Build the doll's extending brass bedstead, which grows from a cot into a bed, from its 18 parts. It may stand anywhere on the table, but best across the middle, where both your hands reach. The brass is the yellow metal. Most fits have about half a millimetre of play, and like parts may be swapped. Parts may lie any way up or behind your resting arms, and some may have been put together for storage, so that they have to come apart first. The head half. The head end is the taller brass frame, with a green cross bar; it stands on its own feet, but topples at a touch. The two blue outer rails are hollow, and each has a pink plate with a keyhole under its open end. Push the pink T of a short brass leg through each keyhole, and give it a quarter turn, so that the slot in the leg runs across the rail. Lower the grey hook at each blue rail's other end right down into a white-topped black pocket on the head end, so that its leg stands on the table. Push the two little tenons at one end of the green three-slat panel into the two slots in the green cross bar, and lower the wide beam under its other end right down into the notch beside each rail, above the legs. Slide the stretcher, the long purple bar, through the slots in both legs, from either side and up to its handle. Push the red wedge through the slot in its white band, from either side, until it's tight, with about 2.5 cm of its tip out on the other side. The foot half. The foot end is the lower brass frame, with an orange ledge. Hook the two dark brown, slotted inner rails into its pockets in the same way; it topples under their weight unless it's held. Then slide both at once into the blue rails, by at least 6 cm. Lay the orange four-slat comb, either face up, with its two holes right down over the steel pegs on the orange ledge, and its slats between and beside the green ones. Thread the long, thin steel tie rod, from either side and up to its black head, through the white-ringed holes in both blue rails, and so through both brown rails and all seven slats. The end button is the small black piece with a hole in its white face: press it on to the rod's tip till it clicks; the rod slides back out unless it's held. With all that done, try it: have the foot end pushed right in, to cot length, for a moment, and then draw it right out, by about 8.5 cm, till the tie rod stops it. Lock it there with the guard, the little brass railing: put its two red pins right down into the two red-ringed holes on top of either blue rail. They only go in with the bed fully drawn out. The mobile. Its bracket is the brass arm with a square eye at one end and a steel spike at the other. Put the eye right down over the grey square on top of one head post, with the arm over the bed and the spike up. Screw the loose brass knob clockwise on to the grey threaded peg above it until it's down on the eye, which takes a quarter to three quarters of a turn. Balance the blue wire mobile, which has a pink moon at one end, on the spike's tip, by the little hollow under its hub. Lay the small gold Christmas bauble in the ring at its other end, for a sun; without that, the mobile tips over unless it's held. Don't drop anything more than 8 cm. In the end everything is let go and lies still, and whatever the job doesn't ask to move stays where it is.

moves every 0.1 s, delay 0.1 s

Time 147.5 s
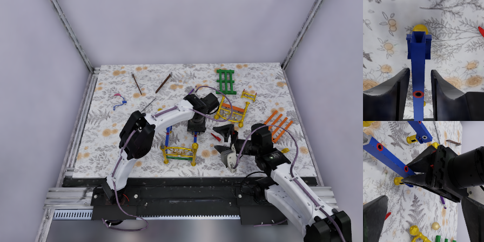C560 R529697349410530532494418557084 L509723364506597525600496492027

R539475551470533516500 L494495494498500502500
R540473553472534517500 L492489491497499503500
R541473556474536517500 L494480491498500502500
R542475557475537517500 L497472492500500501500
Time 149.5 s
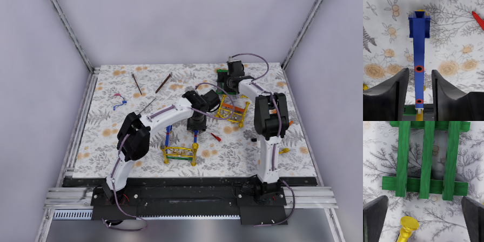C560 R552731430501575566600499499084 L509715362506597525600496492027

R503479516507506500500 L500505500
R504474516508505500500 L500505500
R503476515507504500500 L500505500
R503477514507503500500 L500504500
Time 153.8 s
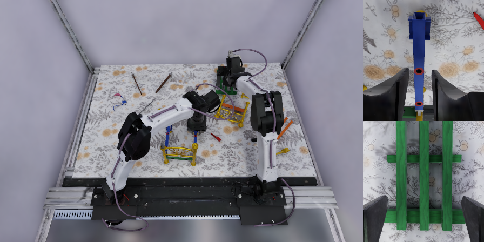C560 R555729440506570571600499493084 L509716362505597524600496492027

R501507499
R501498500
R500495500
R500496500
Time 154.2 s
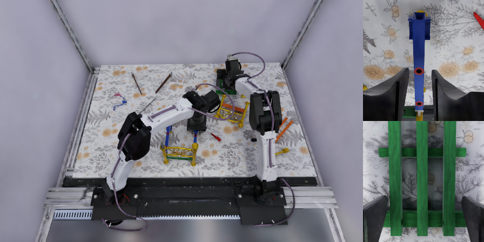C560 R555731440506571570600499493084 L509716362505597524600496492027

R500495500
R500495500
R500496500
R500496500
R500496500
R500496500
R500496500
R497496500500499501500
R494496499
R494496499
R494497498
R494498498
R495498498
R495498498
R496499498
R496499498
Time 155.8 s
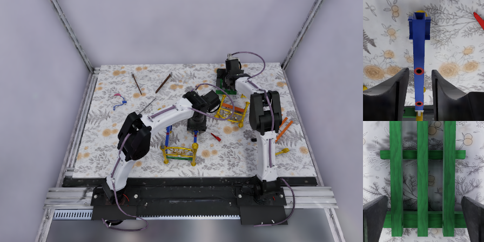C560 R555730440506571570600499493084 L509716362505597524600496492027

R498498498
R498498499
R498499499
R498498500
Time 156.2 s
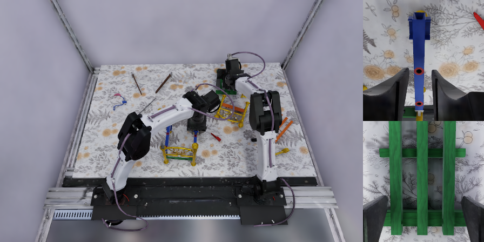C560 R555730440506571570600499493084 L509716362505597524600496492027

R498498500
R498498500
R499498500
R499498500
R499498500
R499498500
R499498500
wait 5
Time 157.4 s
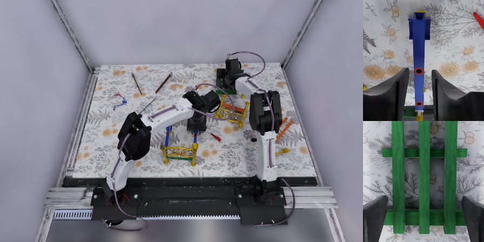C560 R554730440505571570600499493084 L509716362505597524600496492027

hold
R502503501
R504504503
R504506506
R504509508
R504511510
R504516509
R504523507
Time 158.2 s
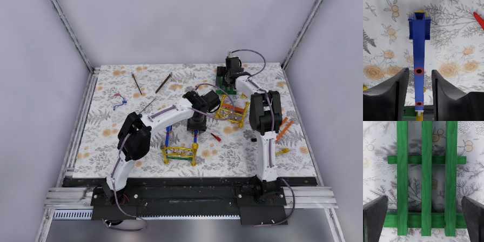C560 R554726443504568573600500494084 L509716362505597524600496492027

R505530506496500498500
R505535505495500498500
R505537502494500498500
R505535501494500498500
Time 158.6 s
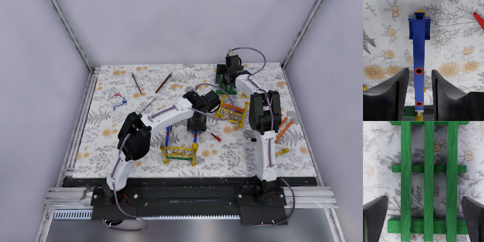C560 R553727444504568573600501494084 L509716362505597524600496492027

R505531500495500498500
R505529500496500498500
R505529499495500498500
R505529499495500498500
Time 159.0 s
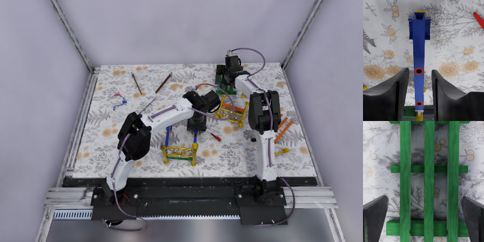C560 R553728445504568573600501494084 L509716362505597524600496492027

R504527500496500498500
R504520500497500499500
R504508501
R504497502
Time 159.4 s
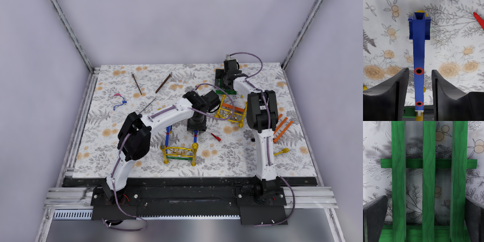C560 R554735444505572570600499494084 L509716362505597524600496492027

R503494503
R501494502
R500495502
R498495501
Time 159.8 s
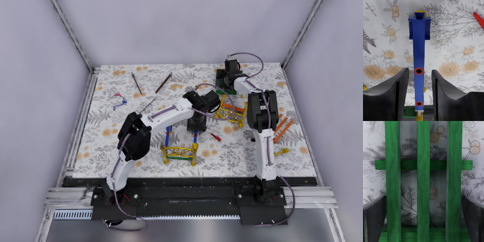C560 R555735444505571570600499493084 L509716362505597524600496492027

R498495501
R498496500
R499496500
R499496500
R499497500
R499497500
R499497500
R499497500
R499497500
R499497500
R499497500
R500497500
R500497500500500500460
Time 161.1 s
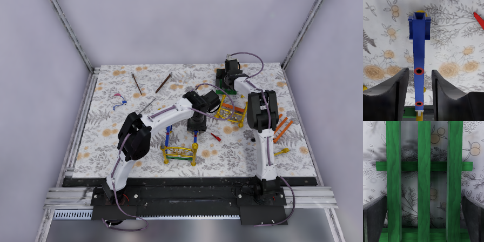C560 R555735444505571570600499494084 L509716362505597524600496492027

R500497500500500500460
R500497500500500500460
R500497500500500500460
R500497500500500500460
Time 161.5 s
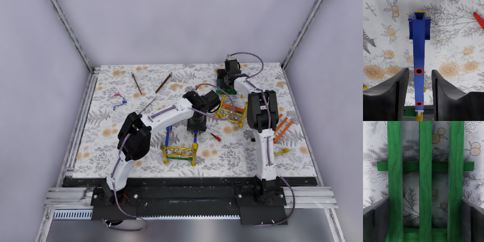C560 R555735444505571570600499494072 L509716362505597524600496492027

R500497500500500500460
R500497500
R500497500
R500497500
R500498500
R500498500
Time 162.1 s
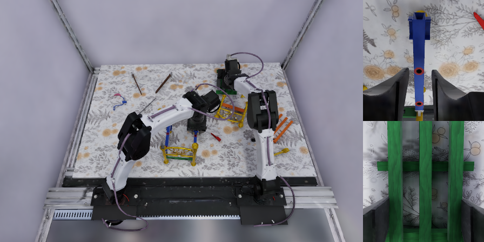C560 R555735444505571570600499494072 L509716362505597524600496492027

R500497500
R500498500
R500498501
R500498501
R500498501
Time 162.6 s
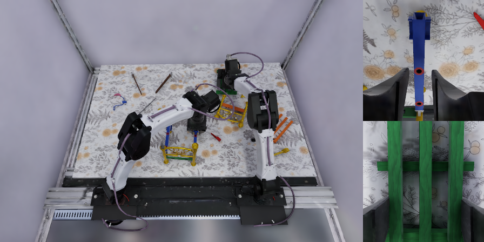C560 R555735444505571570600499494072 L509716362505597524600496492027

hold
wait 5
R500499498499500499490
R501498496498500499490
R501485497499495498490
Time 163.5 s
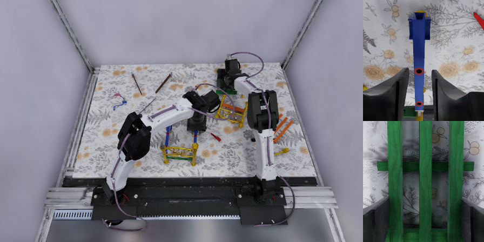C560 R555734444505571570600499494072 L509716362505597524600496492027

R501471499500490496490
R512451505505479491490
R524436510510469487490
R539437503512463482490
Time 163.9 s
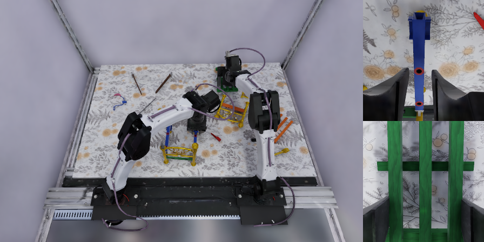C560 R555724445498569572599494509072 L509716362505597524600496492027

R550444496512460478490
R545459483510458476490
R534476471507456474490
R518493458503453475490
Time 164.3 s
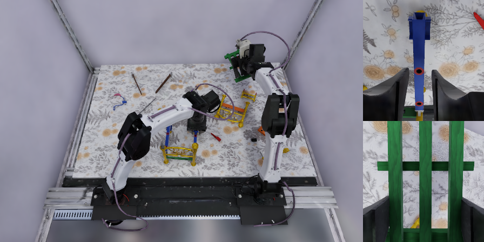C560 R576700442485559580586468540072 L509716362505597524600496492027

R508501449501452476490
R495508434498451480490
R486512422497451483490
R477519411493454489490
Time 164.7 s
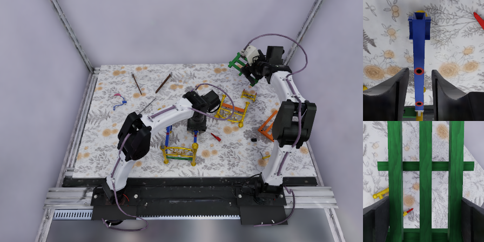C560 R579694428468561572558452566072 L509716362505597524600496492027

R471525405490458494490
R462534404486462499490
R455542402482466503490
R455548401478470506490
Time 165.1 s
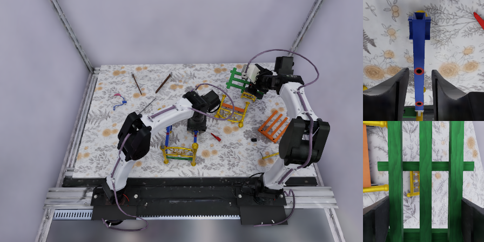C560 R573693403452567557528450582072 L509716362505597524600496492027

R456551400475474508490
R457552401473478510490
R457552401472480511490
R459554404471483511490
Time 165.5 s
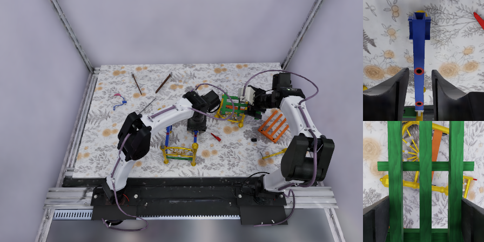C560 R564702378442573536511463592072 L509716362505597524600496492027

R463556407471485511490
R468563415472488510490
R473569421474490510490
R478564431475493509490
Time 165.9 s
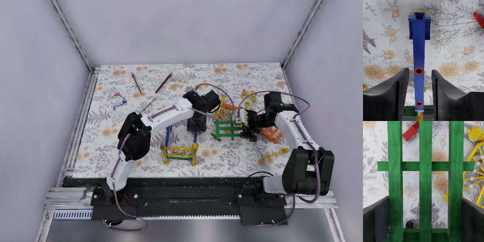C560 R557716356436575515501481598072 L509716362505597524600496492027

R482554440478495508490
R485534460484497508490
R487521472488498507490
R489513479489499507490
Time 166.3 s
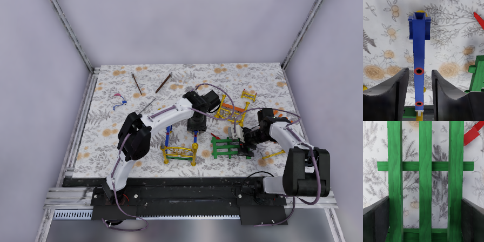C560 R555727346435576506498491600072 L509716362505597524600496492027

R489511480489499507490
R489511477488499507490
R489511477487499507490
R490511478488499507490
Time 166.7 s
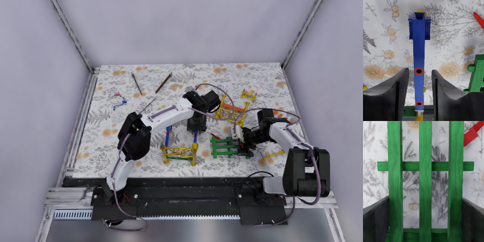C560 R554728345433574504498492600072 L509716362505597524600496492027

R492508483490499505490
R495505488493500503490
R498501493496500501490
R500500497
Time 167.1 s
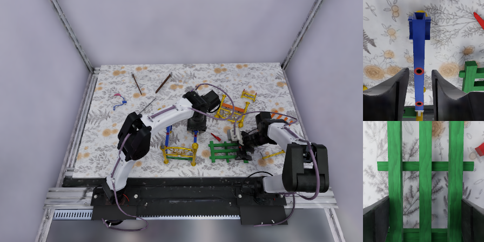C560 R552729342430572499497498600072 L509716362505597524600496492027

R501500498
hold
hold
hold
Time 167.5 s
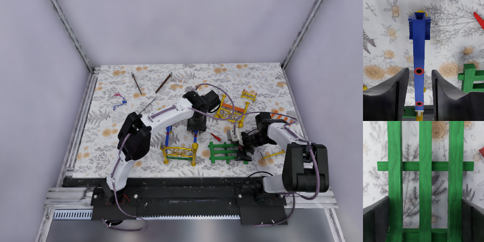C560 R552729341430572498497500600072 L509716362505597524600496492027

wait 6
R502502502
R502504502501501500490
R502508502
R502510502
R501513502
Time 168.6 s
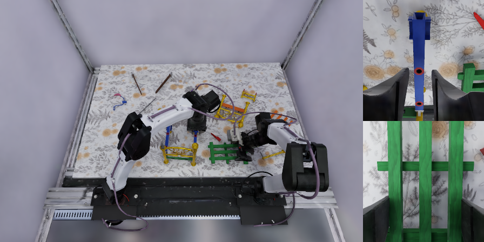C560 R552731340430572498497501600072 L509716362505597524600496492027

R501511503
R501510504502501501490
R501510504
R501509503
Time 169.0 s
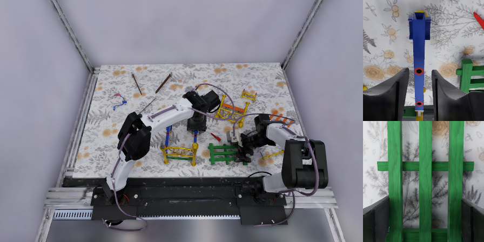C560 R552733341430572498497501600072 L509716362505597524600496492027

R501508503
R501506504
R501504504
R500503503
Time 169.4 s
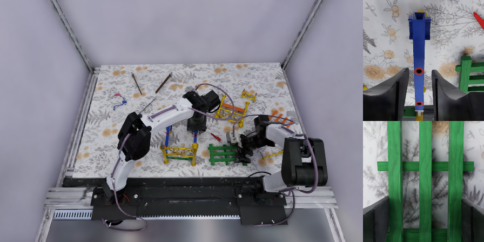C560 R552735341430572498498501600072 L509716362505597524600496492027

R500502502
R500502502
R500502501
R500502501
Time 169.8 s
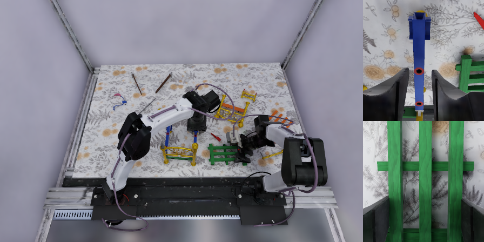C560 R552735341430571498498500600072 L509716362505597524600496492027

hold
hold
hold
hold
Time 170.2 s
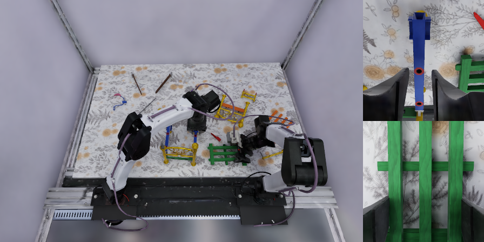C560 R552735341429571499498500600072 L509716362505597524600496492027

hold
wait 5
R501501499500500499514
R501501499500500499514
R501501499500500499513
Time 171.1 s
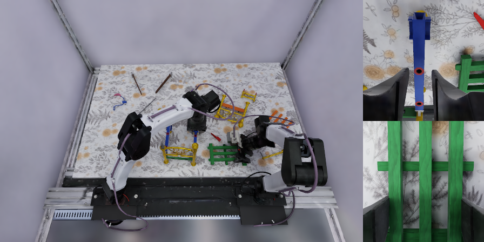C560 R552736341429570499498499600083 L509716362505597524600496492027

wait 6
R502499499499499499500
R502499496
R507493494498498499500
R512487492497497499500
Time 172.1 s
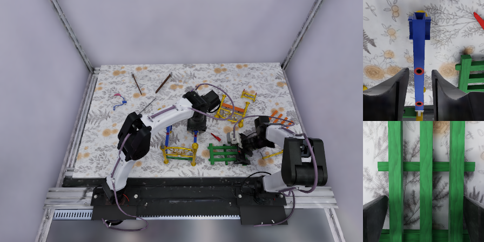C560 R552736341429570499498499600084 L509716362505597524600496492027

R517483497499499499500
R517480505501501499500
R511484506
R506488504
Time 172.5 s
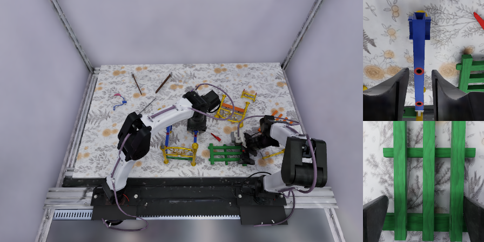C560 R557732340430571499500501600084 L509716362505597524600496492027

R502491502
R501493502
R501493504
R501493505
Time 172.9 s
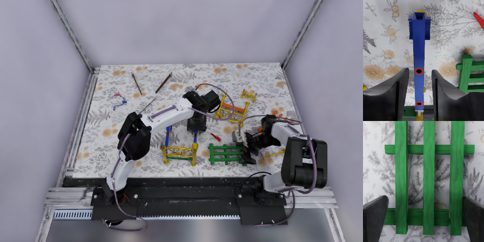C560 R557732340430571498499501600084 L509716362505597524600497492028

R501494505
R501496503
R500498500
hold
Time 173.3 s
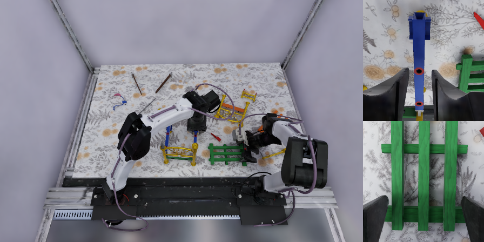C560 R558730341430571499499500600084 L509716362505597524600497492028

hold
hold
hold
hold
R503495496494505498500 L500500500500500500540
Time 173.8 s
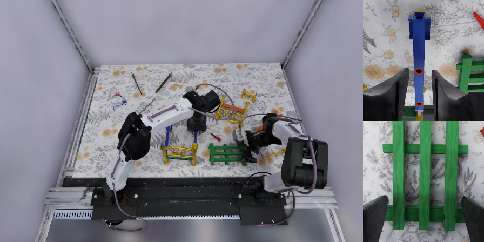C560 R558730341430571499498500600084 L509716362505597524600497492028

R507489491487509496500 L500500500500500500540
R518476501485520490500 L498499498499501501540
R528466512484529484500 L497499496498502502520
R535463519484537481500 L502489490498511501515
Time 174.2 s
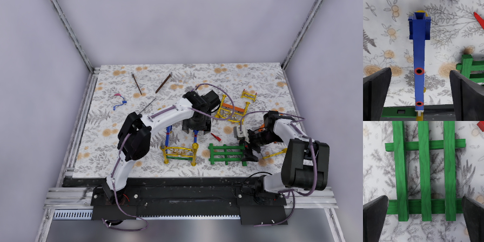C560 R561724343435576502510507599084 L509716362505597524600497492079

R537466519484542480500 L509478485497521500506
R537473514484546482500 L523471482499532496500
R537477512485549484500 L536466479501541492500
R536477514489551486500 L541475477502547491500
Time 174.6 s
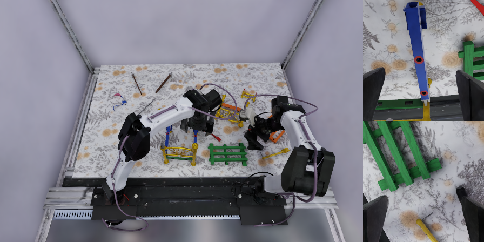C560 R571713349452587515548511587084 L512711358511597522596496471084

R536475517492552487500 L541483476502549491500
R535474519496553488500 L543489480504549490500
R534472521499553490500 L547492484506549488500
R533471523503553491500 L551496486508550486500
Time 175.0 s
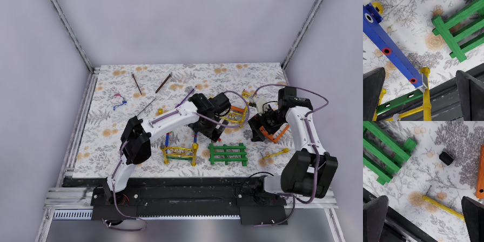C560 R579705353472592526582509556084 L520708351523596515574493433084

R533470525506553493500 L555499486509550485500
R533469527509553494500 L559504486511550484500
R534467529513554495500 L562510486512549484500
R532467530515548496500 L562521484511544485500
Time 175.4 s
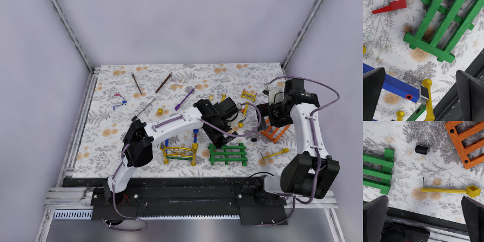C560 R585696357493593536599503514084 L532709346538592509537494407084

R529467529516542496500 L560531483509539487500
R523473525514530497500 L546533485506528491500
R517480521512520497500 L532533488502519495500
R513488517509512497500 L520522493500511496500
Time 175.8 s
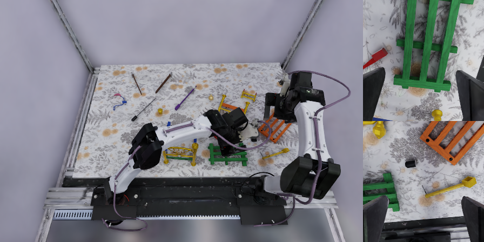C560 R589690361506590544599502484084 L544717342545589502507499400084

R510491515508508497500 L515511497499507496500
R509491515508506496500 L512505497499505495500
R509491515508505496500 L511504497499504496500
R509491515508505496500 L510504497499504496500
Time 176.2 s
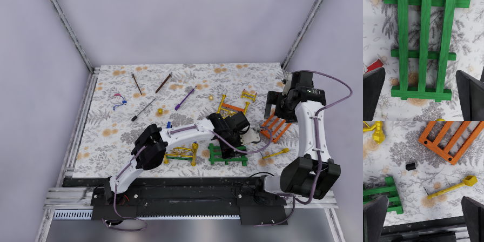C560 R590690362507590544598502480084 L545719341546589502504500400084

R508492514507503496500 L509504497498503496500
R506493511506502497500 L508505498498503497500
R504495507504501498500 L505505498
R502497504 L503505498
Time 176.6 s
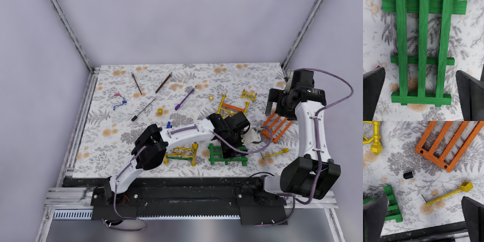C560 R592688365512587549597500477084 L548720341549587499501498400084

L501503499
hold
hold
R499501499 L499498501
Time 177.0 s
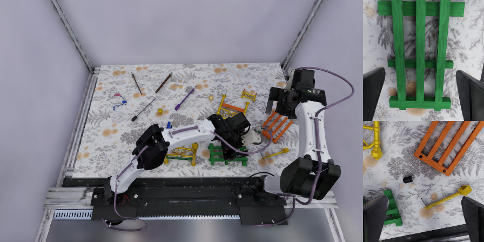C560 R592688366512586550597500476084 L548721341549587498500498400084

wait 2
R499501499
R499502498
R499502498
R499502498
R499502498
R499502498 L503501501
R499502499 L506503501501499499500
R499502499 L510512502
R499501499 L513518503
R499501499 L515522504
L512516503
L513510503
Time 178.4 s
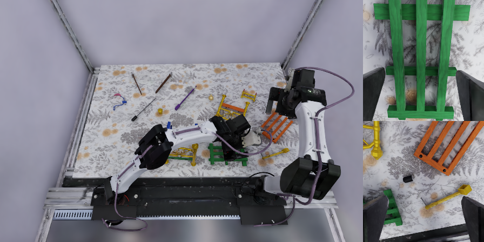C560 R592688365512586549597500476084 L549728341547588497500497400084

L514504503501499498500
L514503503501499497500
L514505503
L510504502
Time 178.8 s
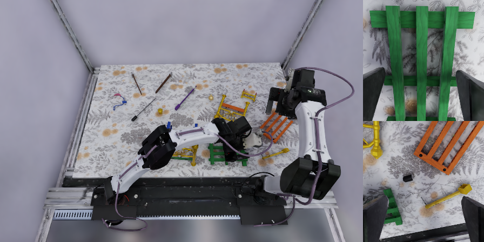C560 R592688365512586549597500476084 L551731341547588497500497400084

L511503501
L512503501
L512502501501499498500
L511501501
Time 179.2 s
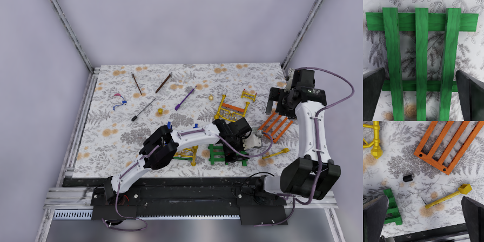C560 R592688365512586549597500476084 L551732341547588497500497400084

L510499501
L508496501
L508495502
L508495502501498498500
